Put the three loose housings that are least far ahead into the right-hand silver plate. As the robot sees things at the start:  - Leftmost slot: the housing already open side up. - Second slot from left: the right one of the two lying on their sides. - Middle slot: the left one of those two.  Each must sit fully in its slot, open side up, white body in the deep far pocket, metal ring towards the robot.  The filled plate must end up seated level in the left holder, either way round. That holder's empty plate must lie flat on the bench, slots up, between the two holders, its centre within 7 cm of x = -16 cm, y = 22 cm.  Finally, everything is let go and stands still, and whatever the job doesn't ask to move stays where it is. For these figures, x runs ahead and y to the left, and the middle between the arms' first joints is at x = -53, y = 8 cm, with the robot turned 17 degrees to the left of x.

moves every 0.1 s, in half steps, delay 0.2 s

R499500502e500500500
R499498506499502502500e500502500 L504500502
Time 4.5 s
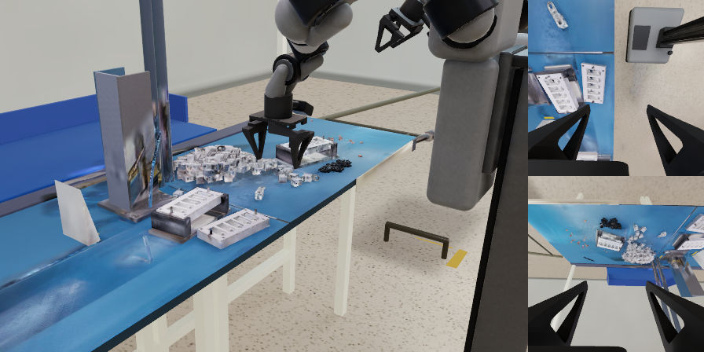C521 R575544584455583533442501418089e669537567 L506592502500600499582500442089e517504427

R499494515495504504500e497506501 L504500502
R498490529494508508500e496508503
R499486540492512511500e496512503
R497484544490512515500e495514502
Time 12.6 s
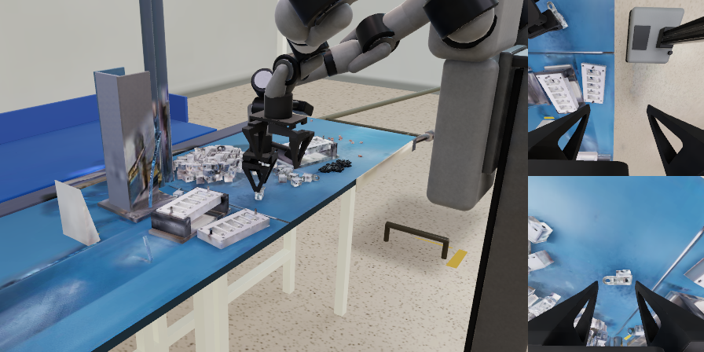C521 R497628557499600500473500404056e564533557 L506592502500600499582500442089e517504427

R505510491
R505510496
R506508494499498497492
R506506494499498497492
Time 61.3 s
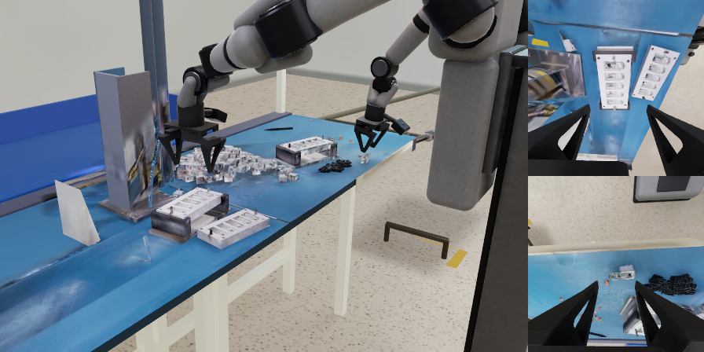C521 R579624625494600507437501423056e616508587 L461601518500600500586500449089e508519448

R503514495
R504516493
R503514495
R500506500
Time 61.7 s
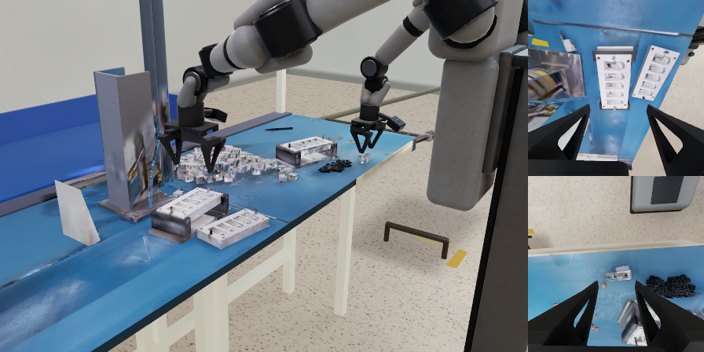C521 R578626624500600501436500423056e611511587 L461601518500600500586500449089e508519448

Re508502502
Re510500503
R507498499
R518500500
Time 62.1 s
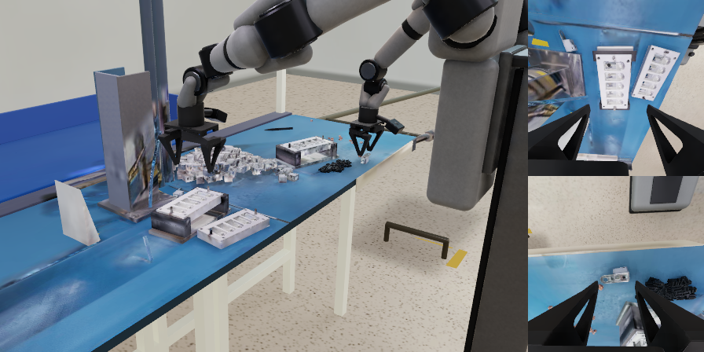C521 R576627623498600500436499423056e611512587 L461601518500600500586500449089e508519448

R515500501
R508500502
R504498502
hold
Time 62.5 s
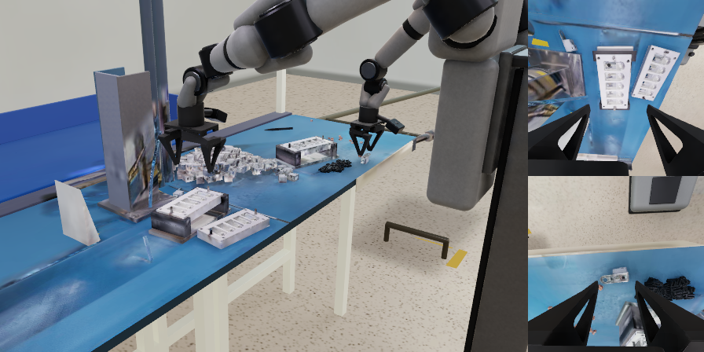C521 R578627623499600500437499423056e611512587 L461601518500600500586500449089e508519448

hold
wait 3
R502506501502490501500
R504510502502484501500
R499512497498484504500
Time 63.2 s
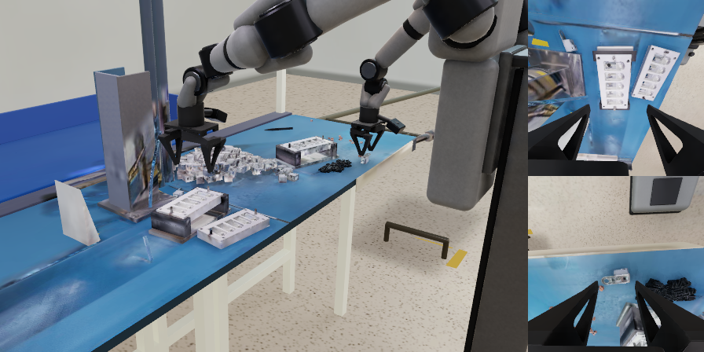C521 R579627624501600501439501421056e611513587 L461601518500600500586500449089e508519448

R496514495498488504500
R496514495498492504500
R494514494498494504500
R496510495
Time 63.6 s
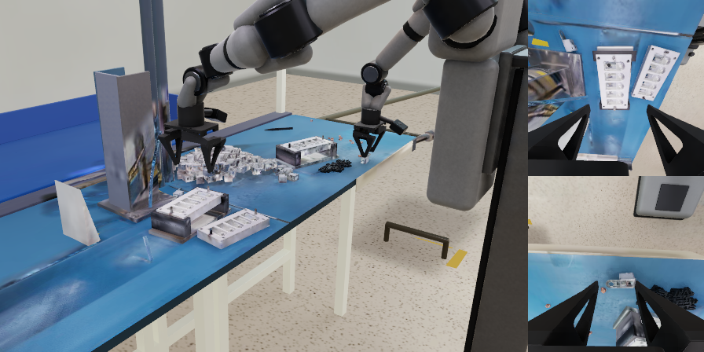C521 R580629624500600501446501416056e611514587 L461601518500600500586500449089e508519448

R496506495499498502492
R493504496499500502492
R493504496498500504484
R493504496498500504484e505506503
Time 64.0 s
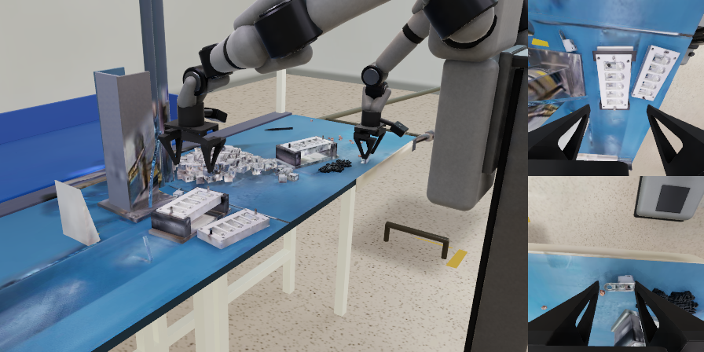C521 R580630624500600501447501415051e611514587 L461601518500600500586500449089e508519448

R495502497499500502484
R498504495497500501492
R502502496498500499492
R504502497498500499492
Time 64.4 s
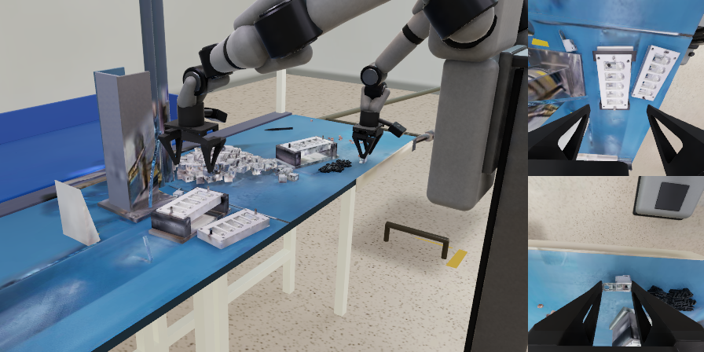C521 R578630624499600501447500415043e611515587 L461601518500600500586500449089e508519448

R504502497
R504502497
R504502497
hold
R499502497
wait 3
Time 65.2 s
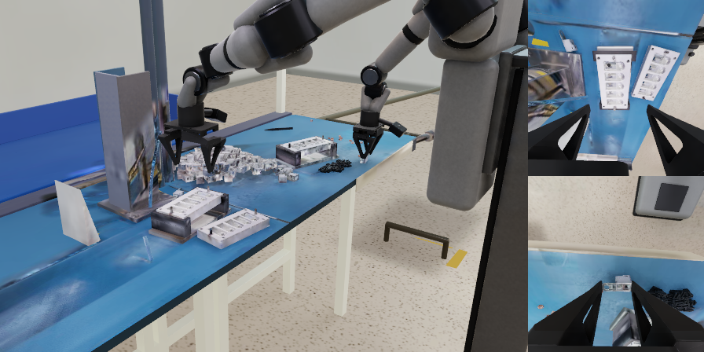C521 R579630624499600501447500415043e611515587 L461601518500600500586500449089e508519448

R501494498
R499488497500502500490
R483468498503520499490
R468450505505536498490
R443440513507556499490
R426436519510570498490
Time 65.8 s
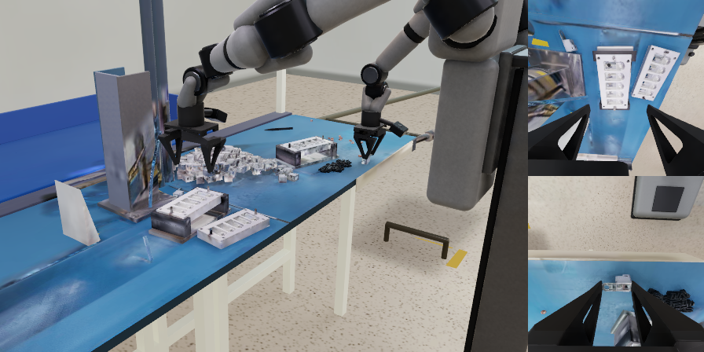C521 R579629621502600499440500420043e612513587 L461601518500600500586500449089e508519448

R426442510509574496490
R429446510507574495490
R425454510506576497490
R425458512507576495490
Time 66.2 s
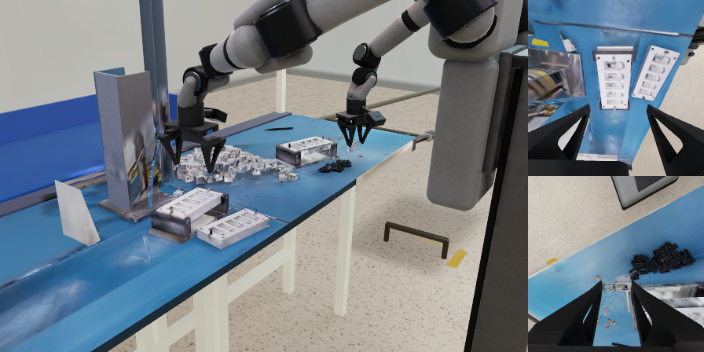C521 R568619622507600501409506459043e612509587 L461601518500600500586500449089e508519448

R426470503503576495490
R421476499500574496490
R425482501499576493490
R428486498498576492490
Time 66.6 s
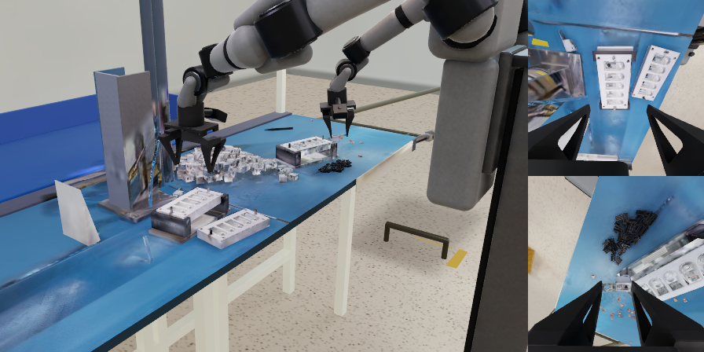C521 R553613624511599498403511520043e607509586 L461601518500600500586500449089e508519448

R433490494497574494490
R431490493494572494490
R444496495495556497490
R455504494494540499490
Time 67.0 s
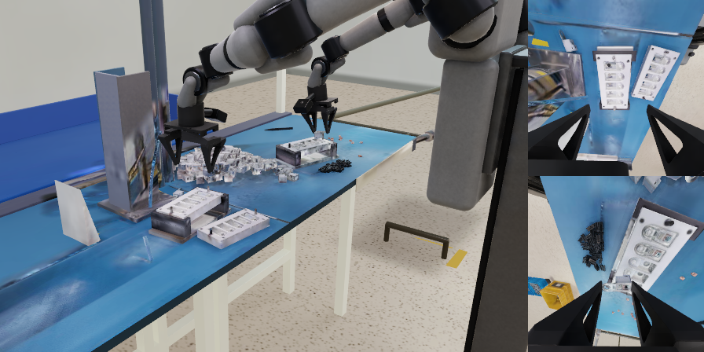C521 R542612625513599492424515563043e598512584 L461601518500600500586500449089e508519448

R474508493494520499490
R488508498498508499490
R490502502
R490500506
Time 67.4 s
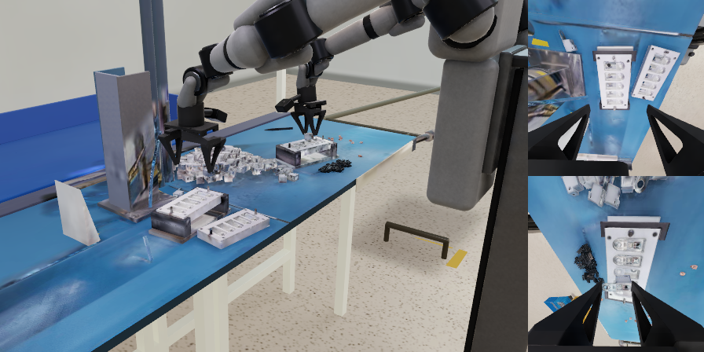C521 R535614624511598486441518578043e589517581 L461601518500600500586500449089e508519448

R492496502
R493494496
R495492497
R494490499
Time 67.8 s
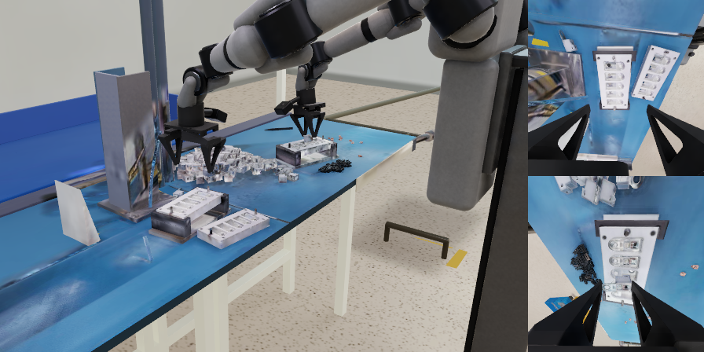C521 R535615625511598487441518579043e587519580 L461601518500600500586500449089e508519448

R494490499
R492490498
R493492501
R499494502
hold
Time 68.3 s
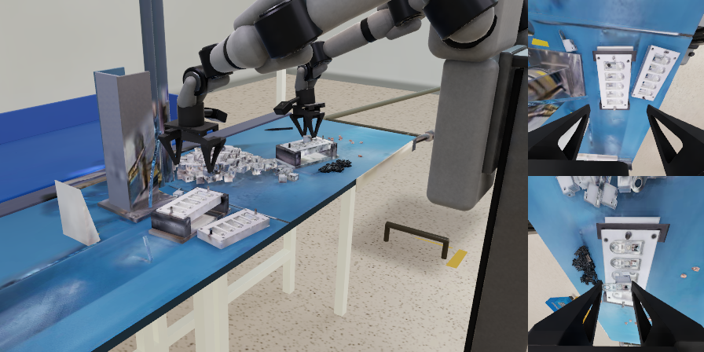C521 R534615624511598486441518579043e587519580 L461601518500600500586500449089e508519448

hold
hold
hold
hold
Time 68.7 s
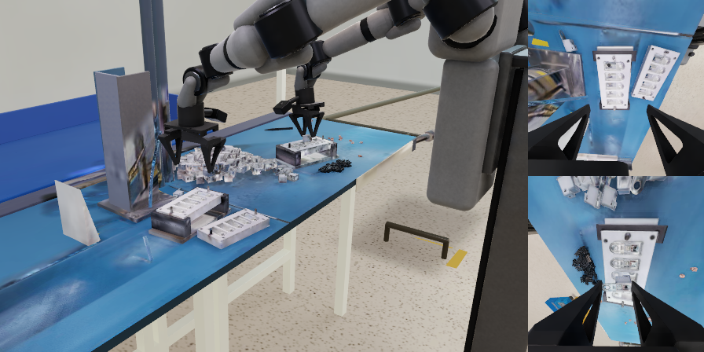C521 R534615625511598486441518579044e587518580 L461601518500600500586500449089e508519448

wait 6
R499504502
R497506505
R494508506
R491512500
R492514494
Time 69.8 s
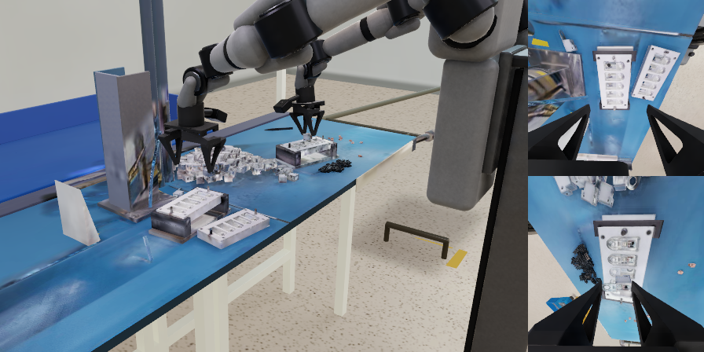C521 R534614627511598486442518580043e586518580 L461601518500600500586500449089e508519448

R495514497
R496514500
R496512498
R496512495
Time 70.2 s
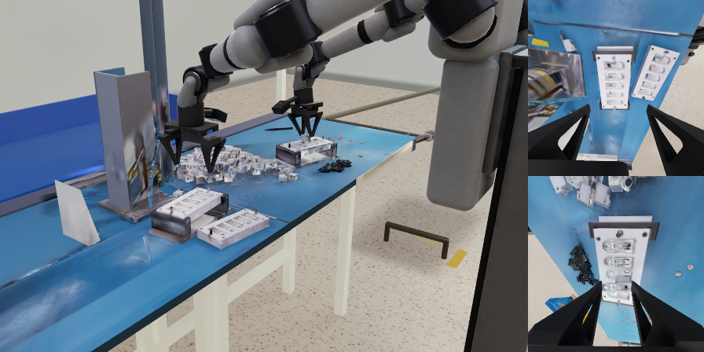C521 R533615627511598486442517580044e584520578 L461601518500600500586500449089e508519448

R495512497
R497512496
R498512495
R500500500500500500490
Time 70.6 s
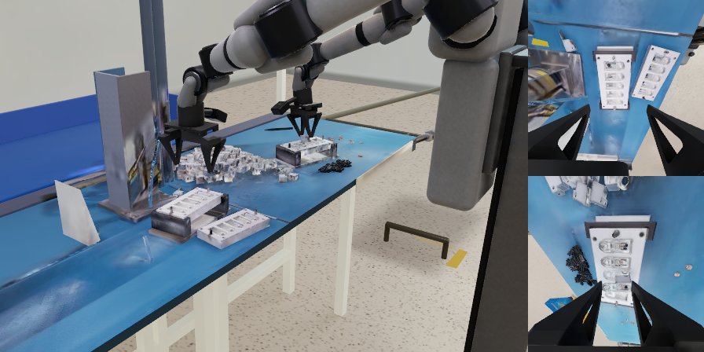C521 R532616628511598486442518580044e582521577 L461601518500600500586500449089e508519448

hold
hold
R499504497
R499498497
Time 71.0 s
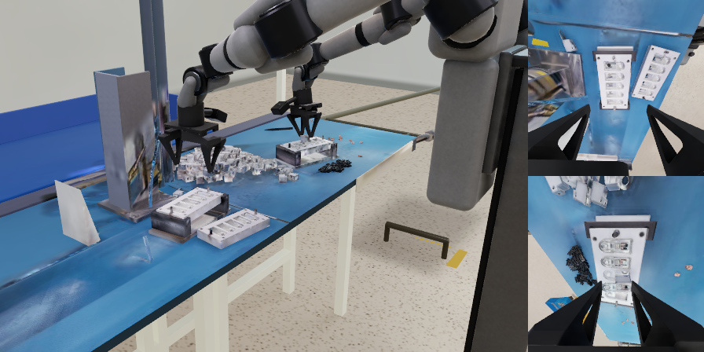C521 R533616628511598486442518580044e582521577 L461601518500600500586500449089e508519448

R499490497
R504486488
R507482488
R506482494502500501490
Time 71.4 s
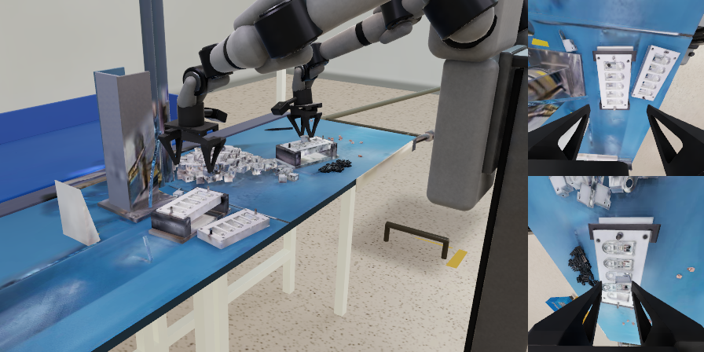C521 R533615625513598484441520579043e583520578 L461601518500600500586500449089e508519448

R504484500
R504490500
R499500506
R496504512
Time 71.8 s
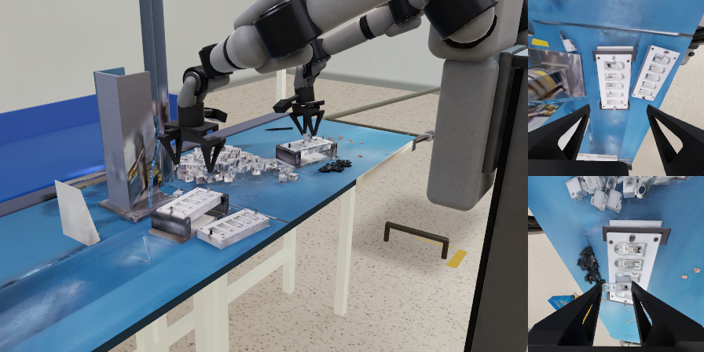C521 R534613623513598484441521578044e586517580 L461601518500600500586500449089e508519448

R494506511
R490510502
R489514499
R493512501
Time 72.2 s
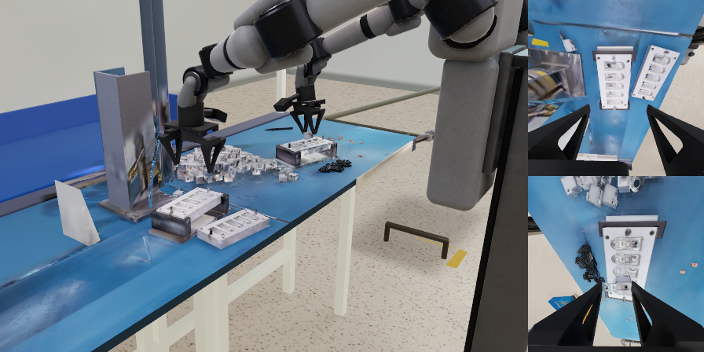C521 R535613625512598485443519580044e586517579 L461601518500600500586500449089e508519448

R497506501
hold
hold
hold
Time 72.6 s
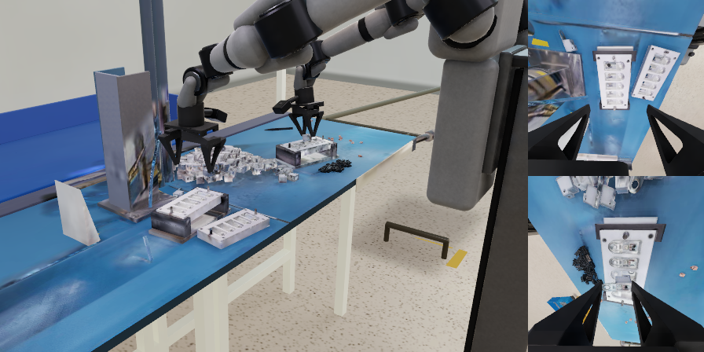C521 R534614625512598485442519579044e585518579 L461601518500600500586500449089e508519448

hold
R496504500
R495508502
R495510502499498502490
R497512501
R498508499
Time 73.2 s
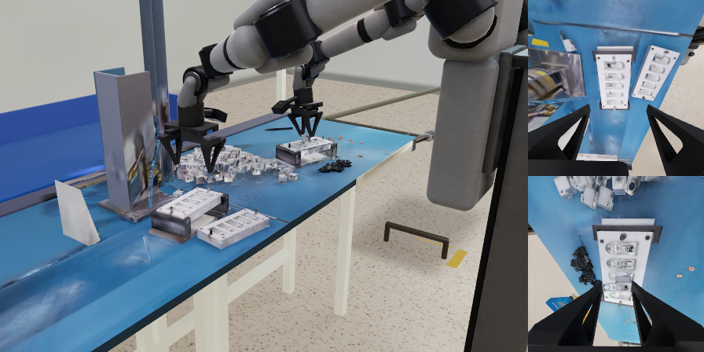C521 R533615626511598486441518579044e583519578 L461601518500600500586500449089e508519448

R498510499
R496510500
R499508497
R502510496
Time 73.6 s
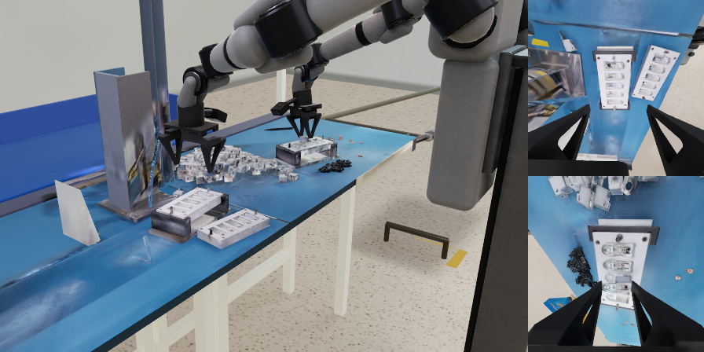C521 R532616626511598486441518579044e582521577 L461601518500600500586500449089e508519448

R500508500
R500506500
R500500500
hold
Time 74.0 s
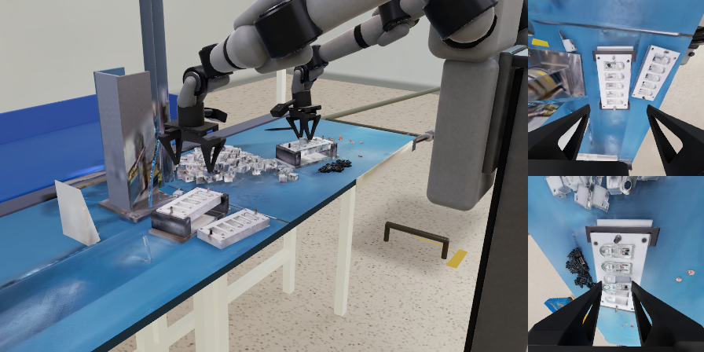C521 R532617626511598485441519579044e580522576 L461601518500600500586500449089e508519448

hold
hold
hold
hold
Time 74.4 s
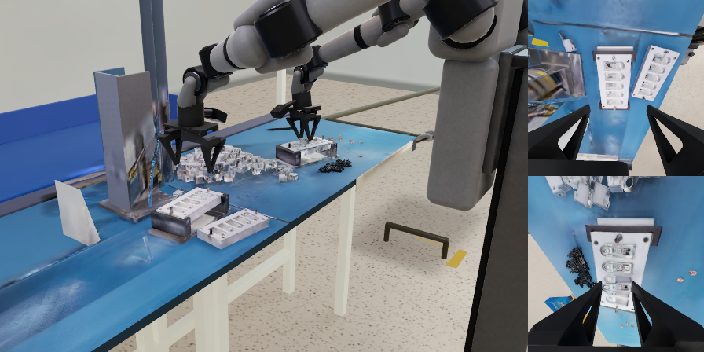C521 R532618626512598485441519578044e580522576 L461601518500600500586500449089e508519448

hold
R499504502504500505490
R502506501510502507490
R499504502515502510490
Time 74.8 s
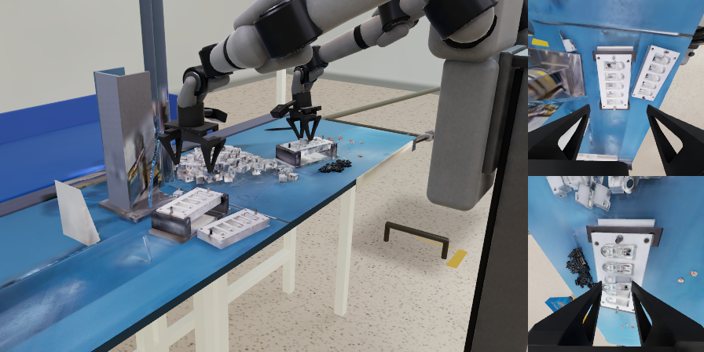C521 R532618626511598485441519578044e581522576 L461601518500600500586500449089e508519448

R499502502517502511490
R499504502514502512490
R503504504512502511490
R503500504507502504514
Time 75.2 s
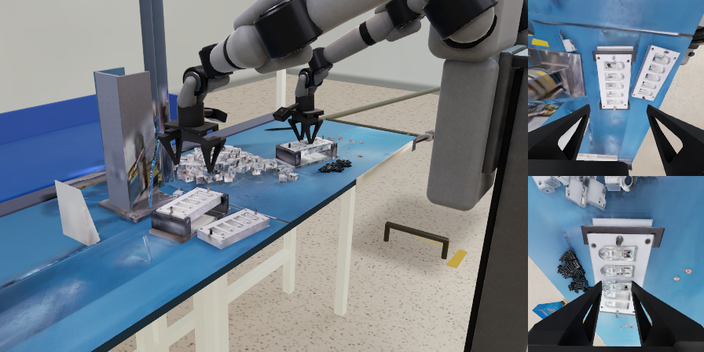C521 R532620626505600495440507580043e586519579 L461601518500600500586500449089e508519448

R501498503502500501512
R501498503501500498509
R500498504
hold
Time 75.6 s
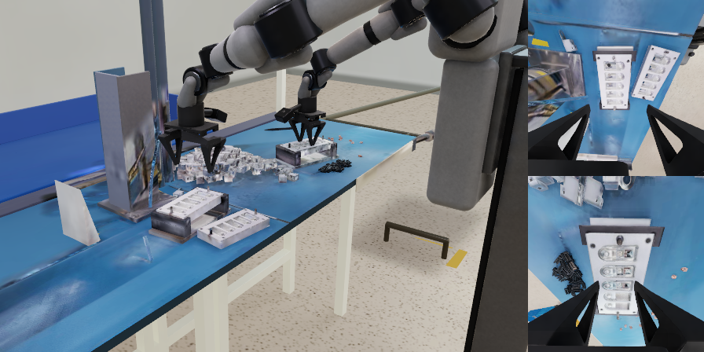C521 R533621626501600498440502580053e589519581 L461601518500600500586500449089e508519448

hold
hold
hold
hold
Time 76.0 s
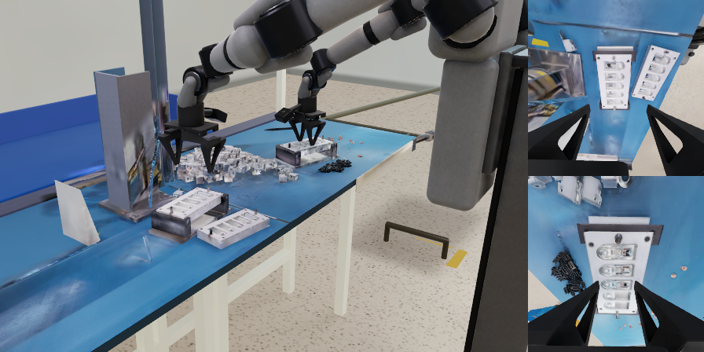C521 R533620626502600499440502580053e589519580 L461601518500600500586500449089e508519448

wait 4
R500492500 L501514498
R500486500 L501528498499498502500
R500476500501502503500 L498538499
R505474503 L497534501
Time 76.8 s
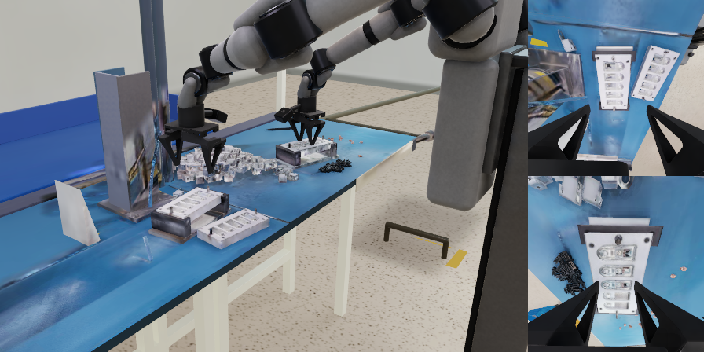C521 R531619626501600499439502580053e589518581 L461603518500600500586500449089e508520449

R510478507 L498530499
R507482508 L497524501
R503486504 L497518501
R502488501502500501534 L496512503
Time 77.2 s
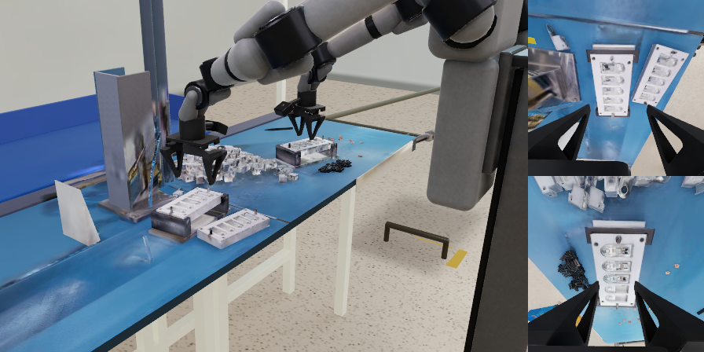C521 R532615626501600499440501580053e591515581 L461608517500600499587499450089e508523450

R505490503502502501534 L496508503
R507490504502502501521 L496508503
R506488506 L495508502
R504490505 L495506502
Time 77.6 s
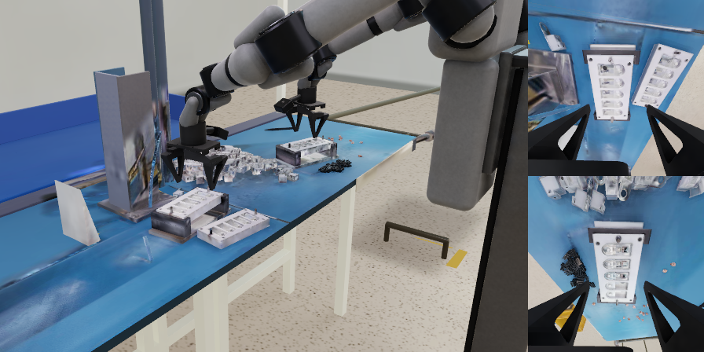C521 R532613626501600499440501580084e592514582 L461611517500600499587499450089e508524451

R503498504 L495502502
R504506502 L495498504
R504506502 L495498502
R503502504 L495498502
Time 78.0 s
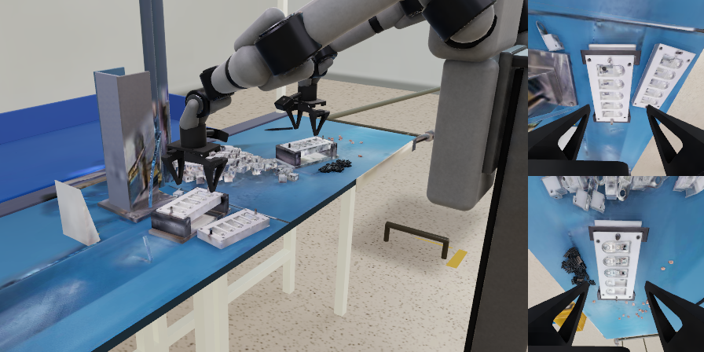C521 R532612626500600500440500580086e593512582 L461612517500600499587499450089e508525451

R504502505 L497500501
R504502505 L497500501
hold
hold
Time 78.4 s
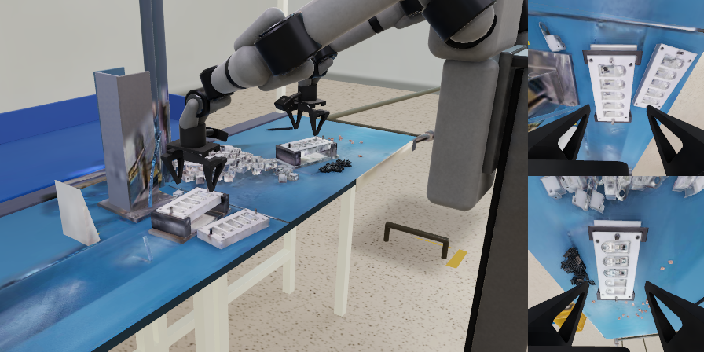C521 R532612626500600500440500580086e593512582 L461612517500600499586500450089e508525451

hold
hold
hold
hold
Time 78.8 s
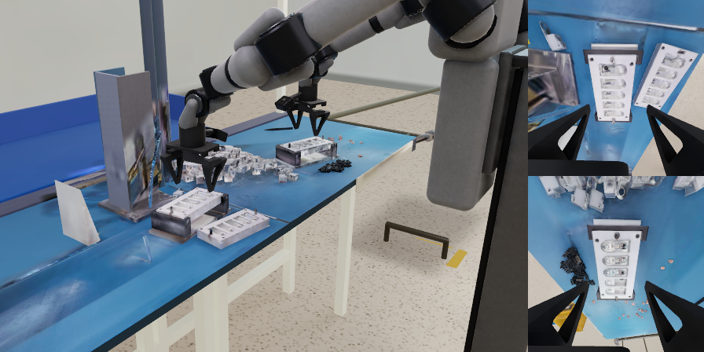C521 R532612626500600500440500580086e593512582 L461612517500600499586500450089e508525451

hold
R500508500 L497508501
R500516500 L496516503
R500532500 L495530504
R497538496 L494536506
R492536494 L494534506
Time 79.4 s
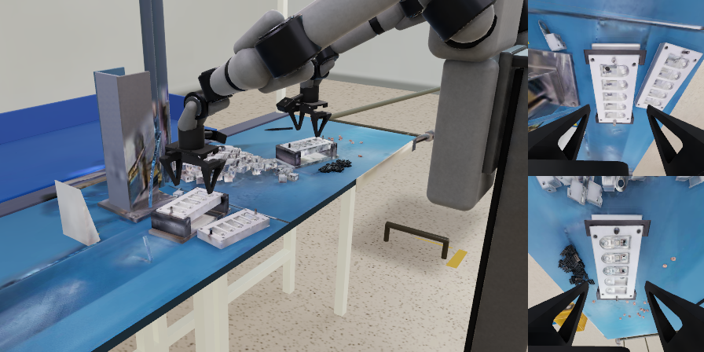C521 R534615628501600501442500581086e592514582 L460615518499600499586500450089e508527452

R490528493 L497526505
R491520495499498502500 L500520504
R491516495 L499516502
R492514498 L500514500
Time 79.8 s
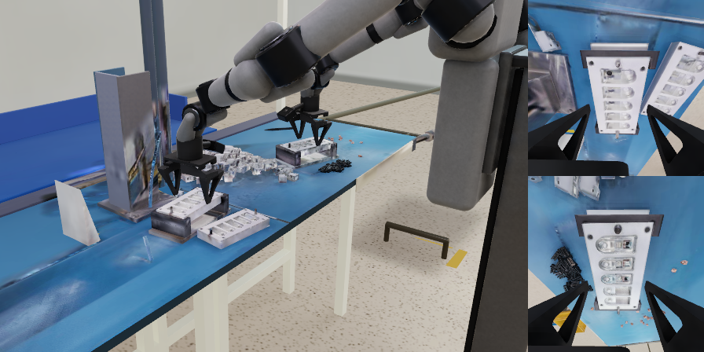C521 R534621627501600500442501581086e591518581 L459620519499600499586500450089e508530455

R490512497 L497510501500498500500
R491510495 L499508502
R491510495 L499510502
R491510495 L500510500
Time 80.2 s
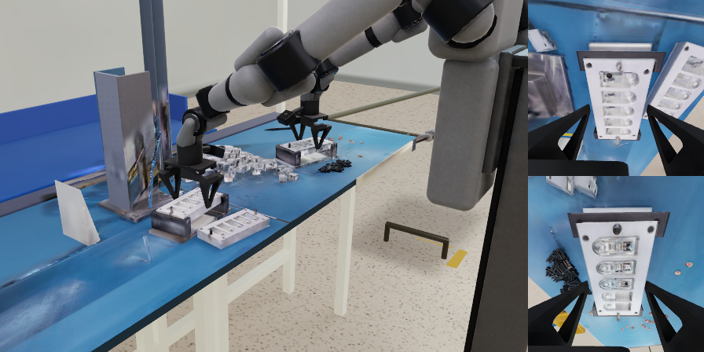C521 R534623627501600500442501581086e590520581 L459623519500600499587500450089e509532456

R491508495 L501510498
R491506495501498503460 L501506498500500500460
R490502497501498503460 L498502499500500500460
R495500497499498502460 L498500499498500499460
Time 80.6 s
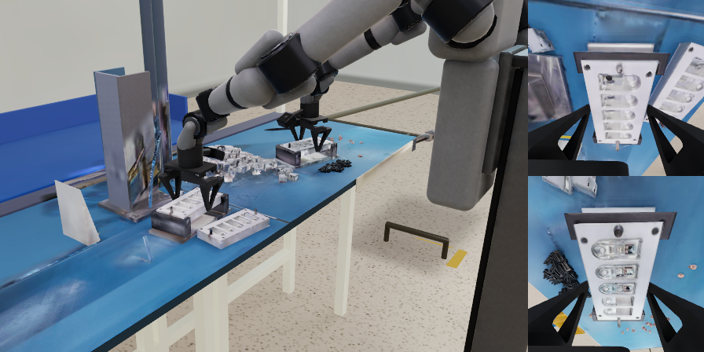C521 R534625628500600501442500581076e589521580 L459624519499600499587500450075e509533457

R495500497499498502460 L500500500498500499460
R493500496499498502460 L500500500500500500460
R492502494
R492502494
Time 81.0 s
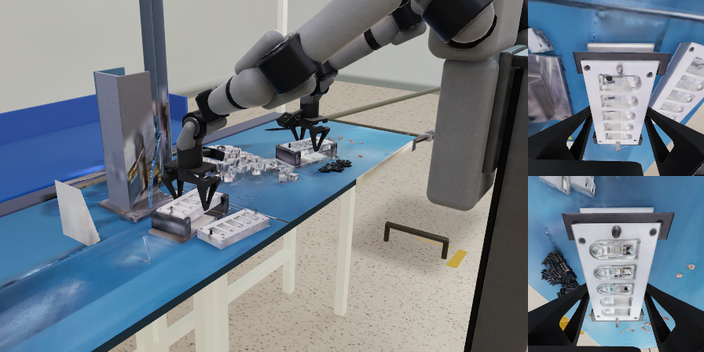C521 R534625628500600501442500581076e589521580 L459624519500600499587500450076e509533457

R493500496
R492500494
R495500497
R495500497
R495500497
R496500498
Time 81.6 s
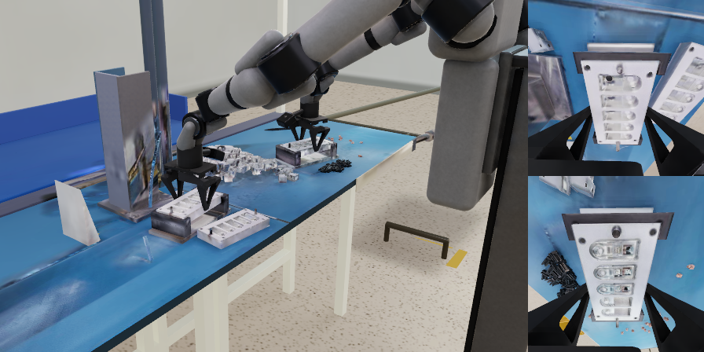C521 R534625628500600501442500581076e589521580 L459624519500600499587500450076e509533457

R497500496 L498494499
R497500496 L498490499
R495500497 L500478500
R496500498 L503466499
R496500498 L501452503
R497500496 L502440505
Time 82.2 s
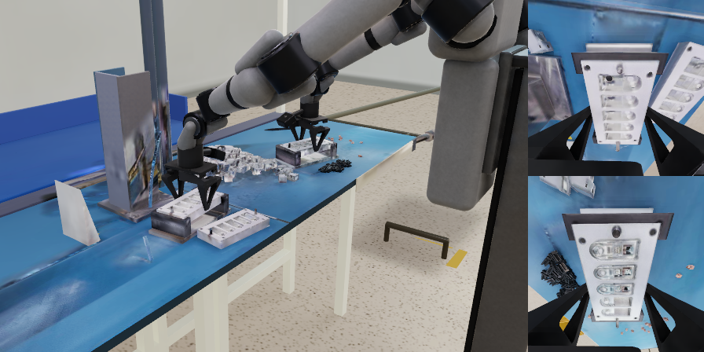C521 R534625628500600500442499581076e589521581 L459624519500600499586500449076e509532456

R497500496 L523448517
R497500496 L545460526
R496500498 L579482540498502499490
R497500496 L599496553498504499490
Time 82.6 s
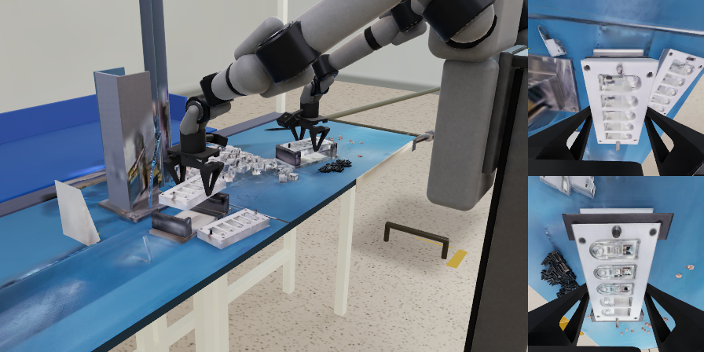C521 R534625628500600500442499581076e589521581 L463615521499600500586501450076e508528454

R497500496 L609502563501504498490
R497500496 L614502570503506499490
R497500496 L613506569504506500490
R497500496 L613514565
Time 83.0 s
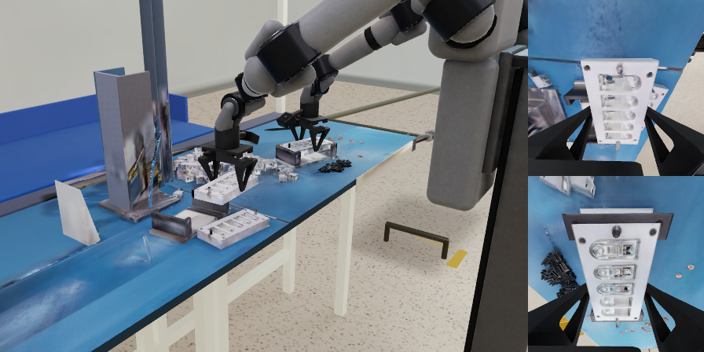C521 R534625628500600500442499581076e589521581 L484616531500600498585499448076e509531458

L608528560500504500490
L604538560
L581542548501504498490
L555546532
